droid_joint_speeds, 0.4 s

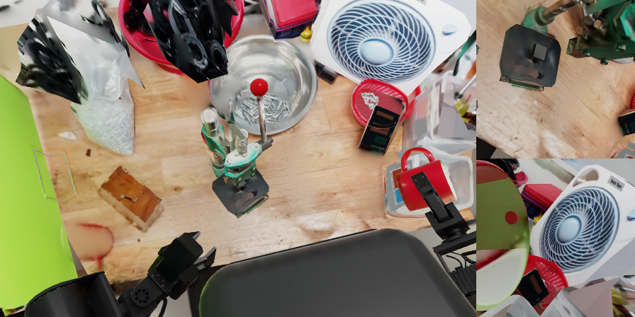R joints 79 -28 -16 -133 -87 -14 8, 209 -378 246, 93 0 -38, -31 -57 -76, 90. L joints 34 73 -20 -157 45 43 17, 175 116 230, 37 -53 -77, -82 -57 0, 39. Camera 164 40 950, 25 -5 -97, -21 -98 0

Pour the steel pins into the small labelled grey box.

[-0.04, -0.04, -0.12, 0.01, -0.74, 0.17, 0.10, 0.36, 0.00, 0.00, 0.00, 0.00, 0.00, 0.00, 0.00, 0.63]
